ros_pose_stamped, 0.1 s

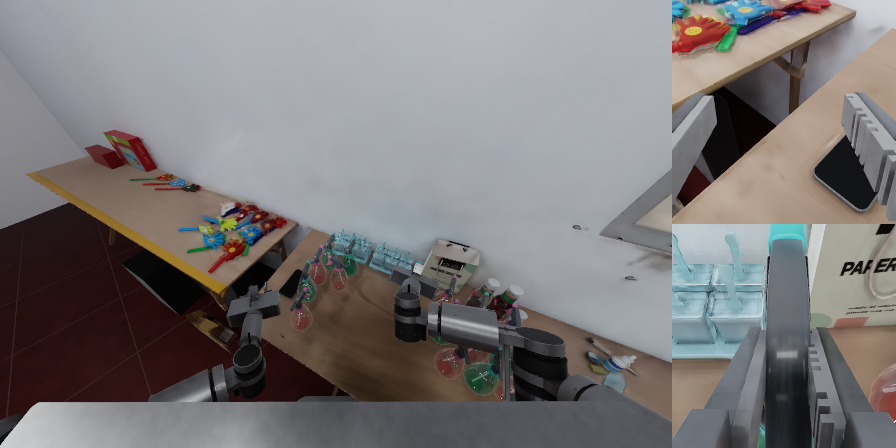R 562 -308 222, 70 -42 -58, -52 -86 0, 12. L 507 278 218, 90 24 -37, 26 -96 0, 47. Base. Camera 77 0 895, 75 0 -66, 0 -100 0
right_pose: {position: {x: 0.5618, y: -0.3075, z: 0.2222}, orientation: {x: 0.856, y: -0.237, z: 0.442, w: 0.125}}
right_gripper: {position: 0.0124}
left_pose: {position: {x: 0.5069, y: 0.2784, z: 0.2178}, orientation: {x: -0.820, y: -0.111, z: -0.556, w: 0.073}}
left_gripper: {position: 0.0466}
base: {forward: 0.0000, left: 0.0000, turn_left: 0.000}

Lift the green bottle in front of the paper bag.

right_pose: {position: {x: 0.5533, y: -0.2810, z: 0.2422}, orientation: {x: 0.871, y: -0.179, z: 0.447, w: 0.097}}
right_gripper: {position: 0.0000}
left_pose: {position: {x: 0.5069, y: 0.2783, z: 0.2176}, orientation: {x: -0.820, y: -0.111, z: -0.557, w: 0.072}}
left_gripper: {position: 0.0463}
